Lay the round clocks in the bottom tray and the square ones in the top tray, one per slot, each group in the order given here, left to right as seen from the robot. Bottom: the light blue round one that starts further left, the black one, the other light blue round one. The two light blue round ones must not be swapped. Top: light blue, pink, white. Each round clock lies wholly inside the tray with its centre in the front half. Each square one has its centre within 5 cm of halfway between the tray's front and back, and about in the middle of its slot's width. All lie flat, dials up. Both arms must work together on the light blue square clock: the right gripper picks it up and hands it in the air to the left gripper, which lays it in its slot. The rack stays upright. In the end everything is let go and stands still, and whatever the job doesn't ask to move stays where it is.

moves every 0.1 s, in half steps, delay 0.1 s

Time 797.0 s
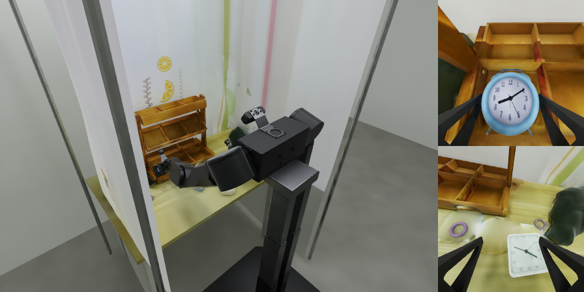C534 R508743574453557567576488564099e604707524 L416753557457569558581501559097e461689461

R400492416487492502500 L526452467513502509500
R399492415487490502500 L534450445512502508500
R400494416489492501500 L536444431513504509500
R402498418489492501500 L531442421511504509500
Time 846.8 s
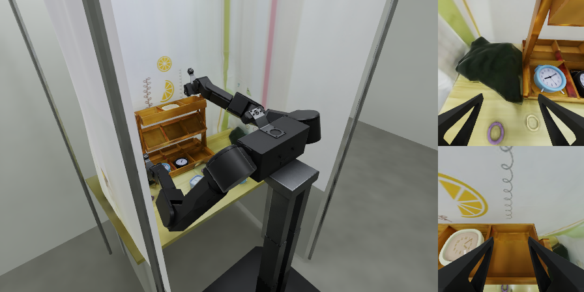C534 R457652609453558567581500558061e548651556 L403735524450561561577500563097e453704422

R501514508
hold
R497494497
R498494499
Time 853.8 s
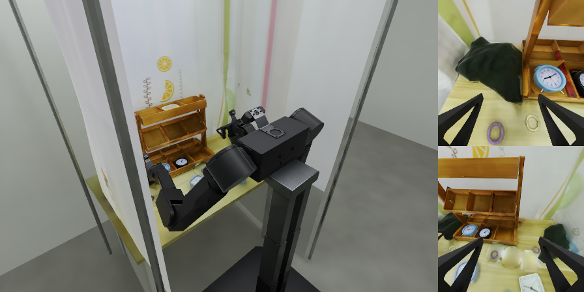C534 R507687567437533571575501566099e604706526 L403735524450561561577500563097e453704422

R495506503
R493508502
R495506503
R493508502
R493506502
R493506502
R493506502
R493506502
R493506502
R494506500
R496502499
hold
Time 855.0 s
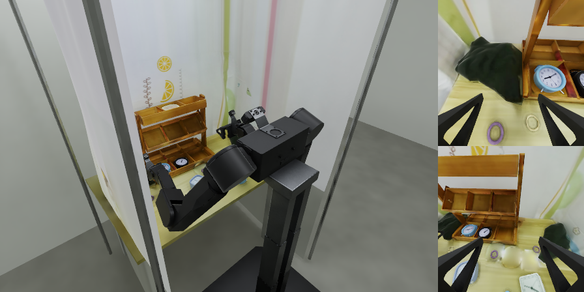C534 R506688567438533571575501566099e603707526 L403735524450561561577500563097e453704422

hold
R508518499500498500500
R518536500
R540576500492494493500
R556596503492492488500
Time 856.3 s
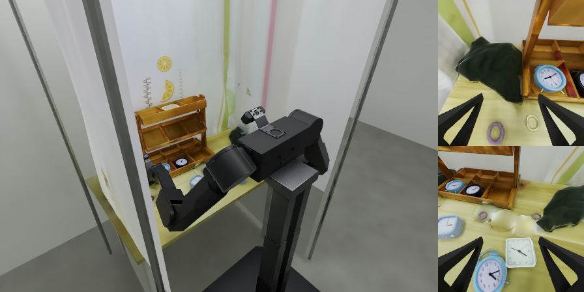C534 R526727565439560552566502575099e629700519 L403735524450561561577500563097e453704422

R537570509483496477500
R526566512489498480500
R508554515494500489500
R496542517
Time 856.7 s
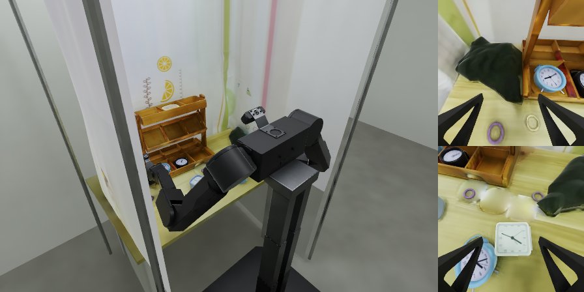C534 R533741566449575542564501577099e631697521 L403735524450561561577500563097e453704422

R495526512
R494514500
R494502498
R494500498
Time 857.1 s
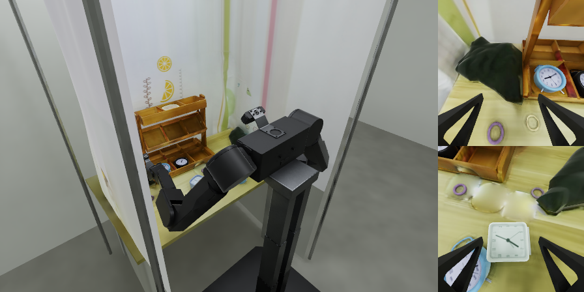C534 R534747569451576542565500576099e629698522 L403735524450561561577500563097e453704422

R494500498
R496500499
hold
hold
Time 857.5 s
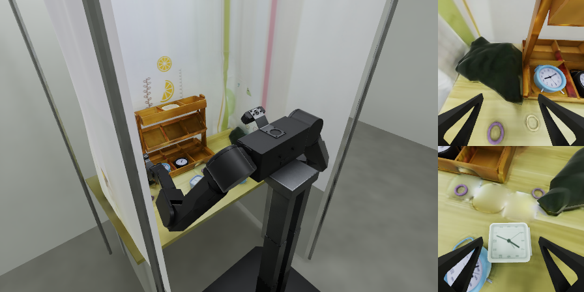C534 R533747568450576542564500577099e629698522 L403735524450561561577500563097e453704422

hold
R494510500498498499500
R490520502
R489526506
R492530506
R495530506
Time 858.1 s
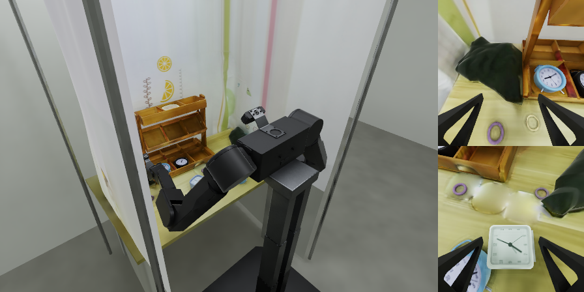C534 R532749569450576541563501577099e627699523 L403735524450561561577500563097e453704422

R495530509
R495528506
R496528507
R499518504
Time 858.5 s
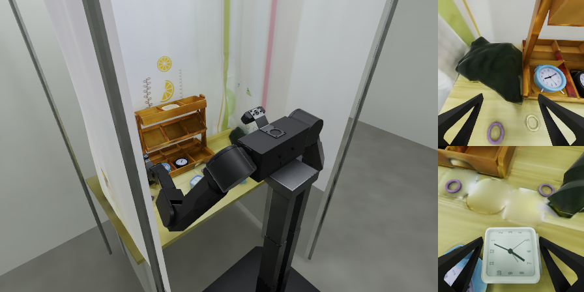C534 R530755570450577540564501577099e624700523 L403735524450561561577500563097e453704422

R500508503
R501504498
R501504498
R501504498
R501504498
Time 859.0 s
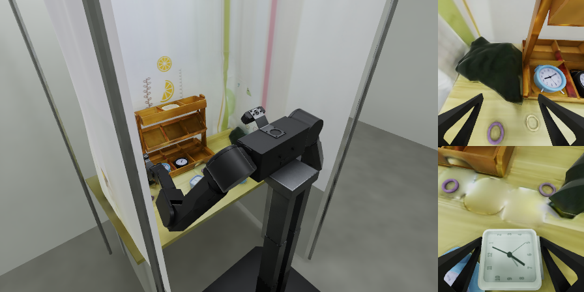C534 R530756571450576540564501577099e623701523 L403735524450561561577500563097e453704422

R501504498
R501504498
R501504498
R501504498
R501504498
R501504498
R501504498
R501504498500498500463
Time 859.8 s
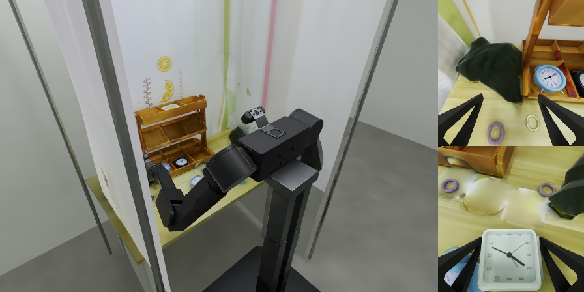C534 R529756571450576541564501577099e623701523 L403735524450561561577500563097e453704422

R501502498500498500463
R503500503500500500476
R503498503500502500479
R503498503500502500479
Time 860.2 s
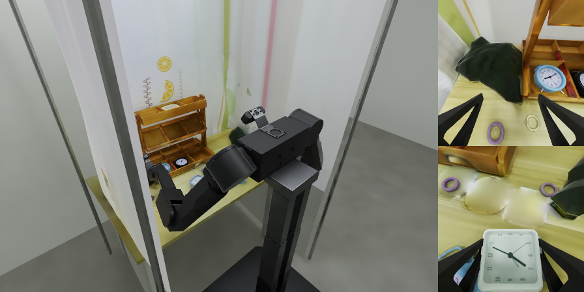C534 R529756570450577540563501578084e623701523 L403735524450561561577500563097e453704422

R502498501500500500479
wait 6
R502474501
R502452501
R495416503505500504490
R492384509509500508490
R475364513518502519490
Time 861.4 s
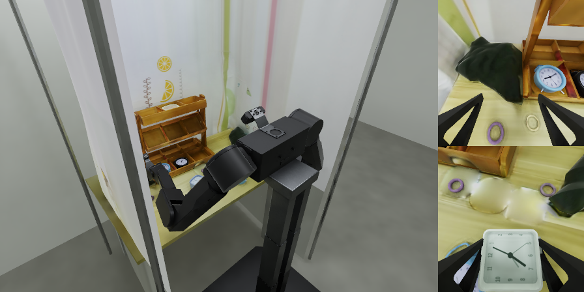C534 R530752569452579538564501577084e624700523 L403735524450561561577500563097e453704422

R458364511523504528490
R442364506528504532490
R434364503529506533490
R423362497526506534490
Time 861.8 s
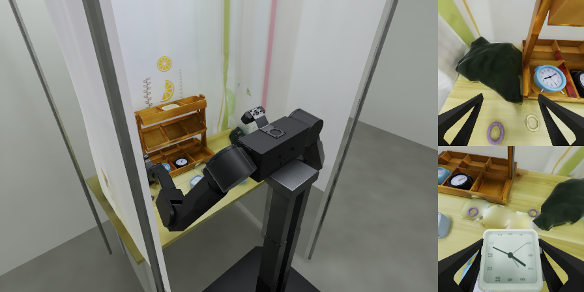C534 R526732571447569549567499574084e625699524 L403735524450561561577500563097e453704422

R425362495525506532490
R428364498525506529490
R429368494522504527490
R430370492519504524490
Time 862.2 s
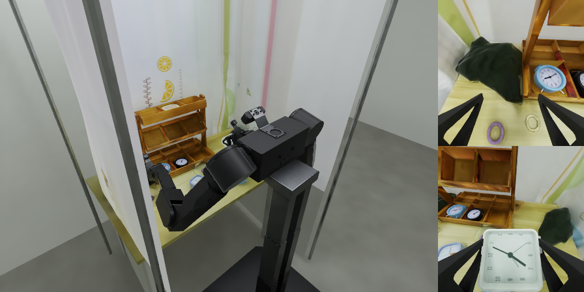C534 R512707572440548565573499568084e612704525 L403735524450561561577500563097e453704422

R434368493519506521490
R433368492516506519490
R433368492514504517490
R434368493514504515490
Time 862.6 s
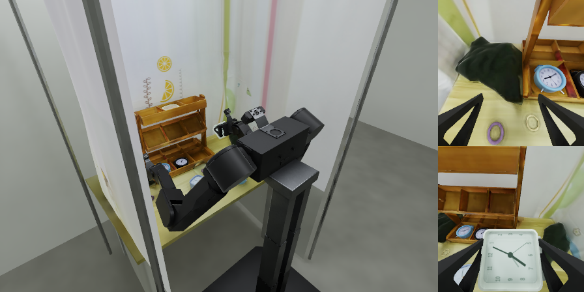C534 R500686572441536572577499563084e595705530 L403735524450561561577500563097e453704422

R437372496511506512490
R434378506506506508490
R433388519502508504490
R435400544497506500490
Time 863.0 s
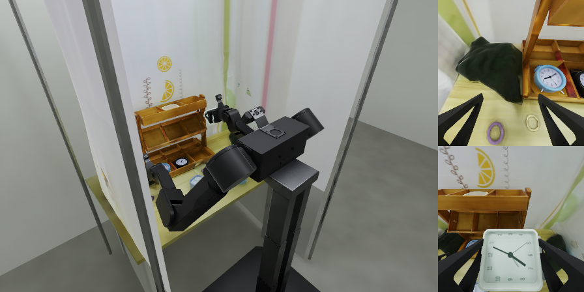C534 R488664572443531576580500560084e574697538 L403735524450561561577500563097e453704422

R433412561494504498490
R436432582490504494490
R440444594487504494490
R443466596485504493490
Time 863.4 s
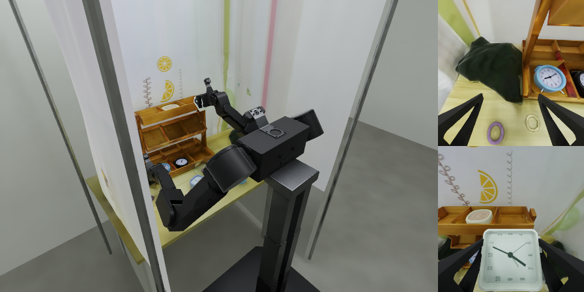C534 R475649583446537575581500559084e558683546 L403735524450561561577500563097e453704422

R444480595484504491490
R447500589482502490490
R449506586484502491490
R457518577484504491490
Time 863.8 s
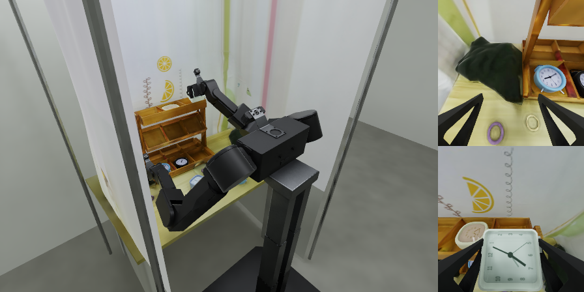C534 R463647600449548571581500559084e549669550 L403735524450561561577500563097e453704422

R461526569482504490490
R472532547484502491490
R484532531487502494490
R493518515493502499490
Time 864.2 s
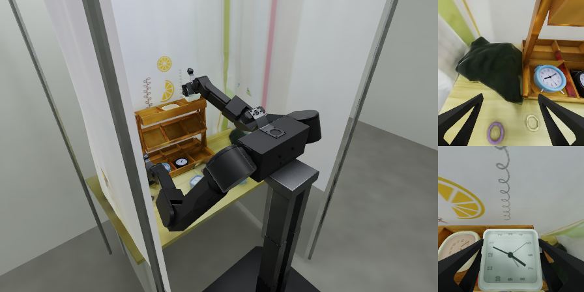C534 R457653611454559566582499557084e542659550 L403735524450561561577500563097e453704422

R496500505
R496482499
R496480499
R496480499
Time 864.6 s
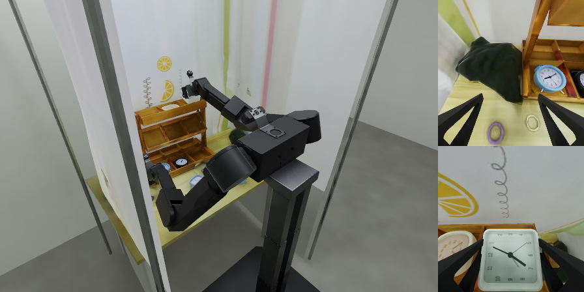C534 R457657612456562565582499557084e541659550 L403735524450561561577500563097e453704422

R496480499
R496480499
R496480499
R496482499
R497486497
R497492497
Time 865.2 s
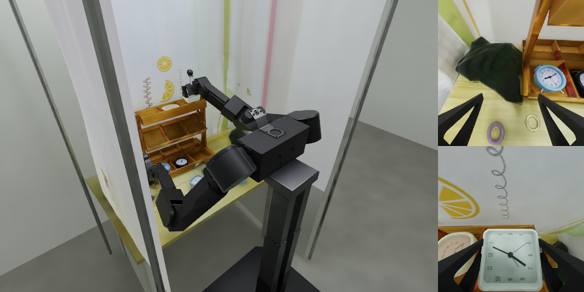C534 R457655613455561565582500557084e541658550 L403735524450561561577500563097e453704422

R497496497
R497496497
R497496497
R497496497
R498496499
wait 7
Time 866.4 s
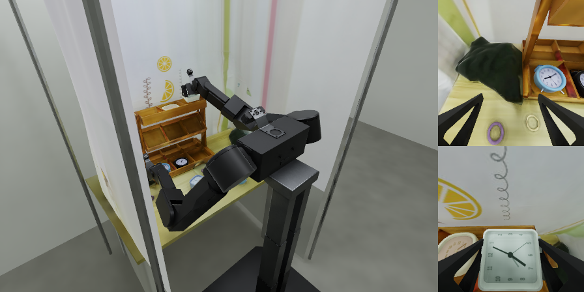C534 R456654612454560565582501557084e541658550 L403735524450561561577500563097e453704422

R500504500497500497490
R500506500494498495490
R500510503491500492490
R500514506489502491490
R499522504488500490490
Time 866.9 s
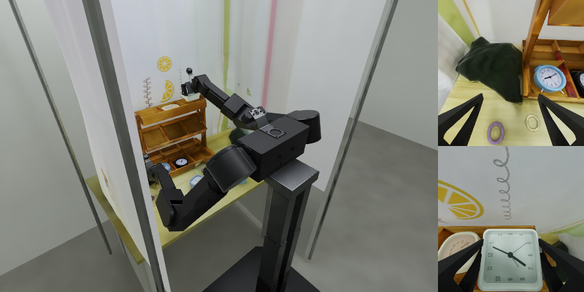C534 R456653612455563563582501558084e541656551 L403735524450561561577500563097e453704422

R500524503489500491490
R502524504489502491490
R502524504489502491490
R500520503489500491490
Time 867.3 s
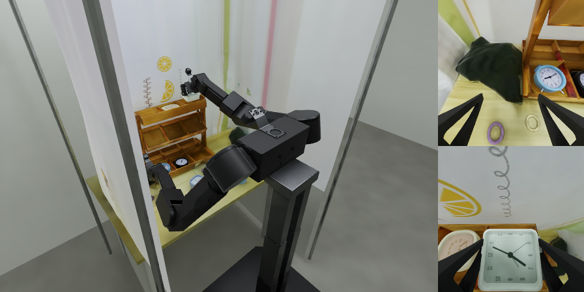C534 R456655612458569559582501558084e539653551 L403735524450561561577500563097e453704422

R500520503488500492490
R502520504487502491490
R502522504488502490490
R500522503489500491490
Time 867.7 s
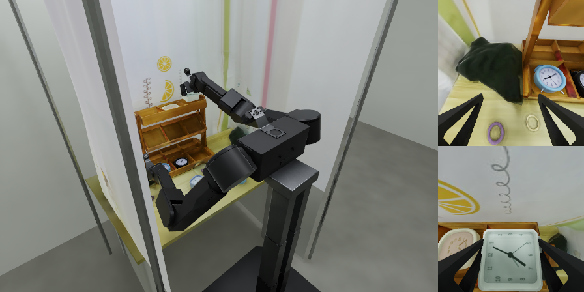C534 R455656612460574554581501558084e538649551 L403735524450561561577500563097e453704422

R502526501488500490490
R505536504488502490490
R503542503488502490490
R506546500489502491490
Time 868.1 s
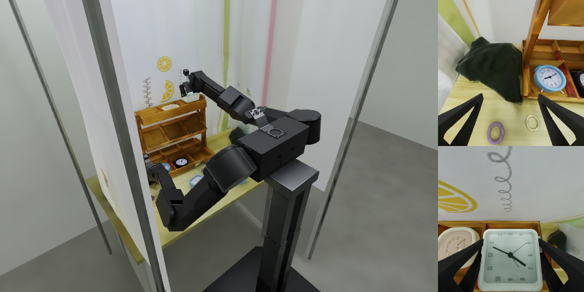C534 R455658612464579549581501559084e536645550 L403735524450561561577500563097e453704422

R506548500491502492490
R504544498491500492490
R505550497491500492490
R505546497492502493490
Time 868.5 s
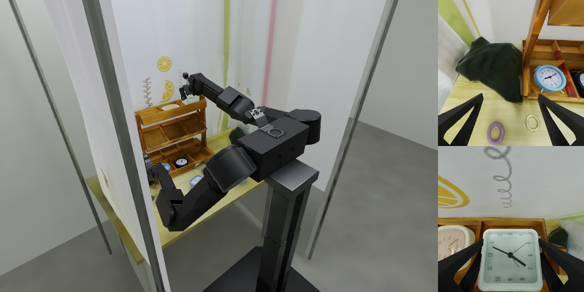C534 R455663612466582546581500559084e535644550 L403735524450561561577500563097e453704422

R505544497492502493490
R505540497492502493490
R505534497494502495490
R506526500
